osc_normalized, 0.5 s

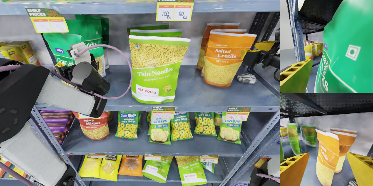R 432 -381 209, 83 55 9, 54 -84 9, 92. L 351 315 195, 63 74 22, 75 -66 5, 75. Camera -137 47 427, 79 3 -62, 2 -100 -1

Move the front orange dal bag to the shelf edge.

[0.003, -0.001, -0.003, 0.000, 0.000, 0.000, -0.94, 0.000, 0.000, 0.000, 0.000, 0.000, 0.000, -0.60]
